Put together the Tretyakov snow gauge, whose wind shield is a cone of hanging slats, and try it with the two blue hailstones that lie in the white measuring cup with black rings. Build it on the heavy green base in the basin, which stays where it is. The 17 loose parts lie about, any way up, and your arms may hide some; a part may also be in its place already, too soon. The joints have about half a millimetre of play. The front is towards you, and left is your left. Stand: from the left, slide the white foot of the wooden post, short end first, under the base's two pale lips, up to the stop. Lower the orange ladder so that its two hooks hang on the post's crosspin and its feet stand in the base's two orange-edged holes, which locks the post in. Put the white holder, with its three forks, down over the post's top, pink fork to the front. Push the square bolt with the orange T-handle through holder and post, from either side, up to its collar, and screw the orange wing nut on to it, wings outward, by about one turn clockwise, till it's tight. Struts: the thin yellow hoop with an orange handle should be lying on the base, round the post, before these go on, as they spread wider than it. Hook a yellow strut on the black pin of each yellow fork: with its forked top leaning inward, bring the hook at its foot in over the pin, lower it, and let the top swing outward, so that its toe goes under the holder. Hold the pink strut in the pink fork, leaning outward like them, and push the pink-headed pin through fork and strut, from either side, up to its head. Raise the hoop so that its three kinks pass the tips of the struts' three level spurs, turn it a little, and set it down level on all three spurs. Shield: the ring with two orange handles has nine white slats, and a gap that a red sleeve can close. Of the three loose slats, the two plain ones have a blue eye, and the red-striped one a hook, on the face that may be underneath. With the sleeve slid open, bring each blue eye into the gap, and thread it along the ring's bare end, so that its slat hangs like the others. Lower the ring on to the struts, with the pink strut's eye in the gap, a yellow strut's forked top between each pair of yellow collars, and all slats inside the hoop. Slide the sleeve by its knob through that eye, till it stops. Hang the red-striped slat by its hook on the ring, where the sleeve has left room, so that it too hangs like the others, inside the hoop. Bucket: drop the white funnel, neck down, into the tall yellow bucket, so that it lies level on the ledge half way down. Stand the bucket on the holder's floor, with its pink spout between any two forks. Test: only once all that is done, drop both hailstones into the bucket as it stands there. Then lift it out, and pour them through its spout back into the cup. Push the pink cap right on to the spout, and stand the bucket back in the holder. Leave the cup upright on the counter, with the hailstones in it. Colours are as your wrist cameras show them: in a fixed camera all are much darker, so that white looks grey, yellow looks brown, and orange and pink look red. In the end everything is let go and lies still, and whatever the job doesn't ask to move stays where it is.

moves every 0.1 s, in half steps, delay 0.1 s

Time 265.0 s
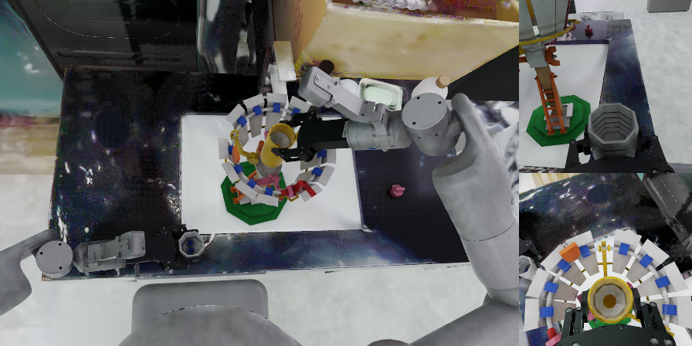C570 R536665323431570518527501596051e626641248 L499712278595525517517500401050e386655222

R500508498
hold
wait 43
R502504500
R502506498502500502490
R503508496
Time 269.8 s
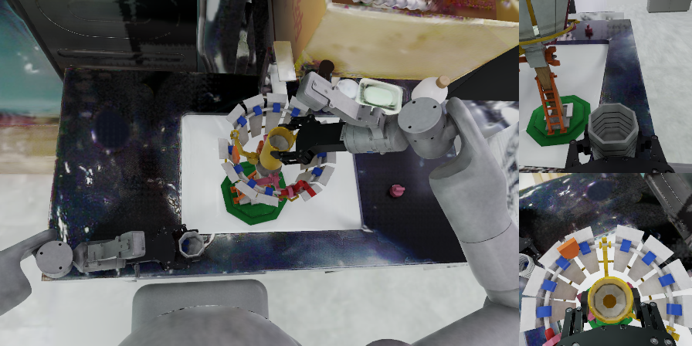C570 R536667322431570518527501596051e626642247 L499712278595525517517500401050e386655222

R503510496
R502510498500496502490
R500508500500494502490
R504512500500494500490
R500510500500494500490
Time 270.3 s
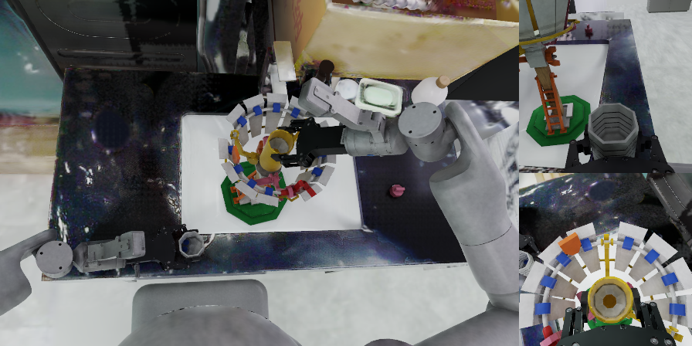C570 R537669322430569517524500597051e627642246 L499712278595525517517500401050e386655222

R500510500498494500490
R498510500
R498506502500502500490
R498506500500506500490
R500506498500508500490e507490491
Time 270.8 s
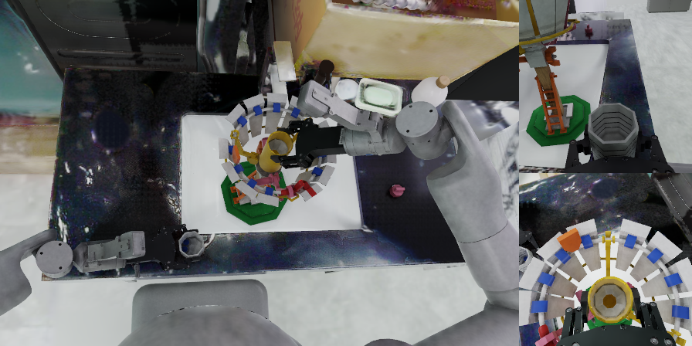C570 R537671322429569516522500597051e627642246 L499712278595525517517500401050e386655222

R502508498500508500490e507490489
R502508500500508498490
R500508500500508498490
R500508500500506500490
R502508500498506500490
